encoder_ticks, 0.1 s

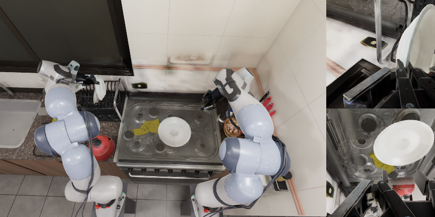R joints 5 0 -14 -117 32 103 -111, 510 -258 322, -10 54 -84, -99 -3 10, 48. L joints 4 17 25 -99 -51 109 40, 651 446 337, 34 -55 -76, -1 81 -59, 7. Camera -95 -1 1251, 53 -1 -85, 3 -100 3
2104,2050,1883,717,2415,3215,786,48,2094,2240,2327,925,1462,3292,2509,7

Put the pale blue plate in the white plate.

2104,2050,1883,717,2415,3215,786,48,2071,2148,2333,950,1560,3237,2357,0
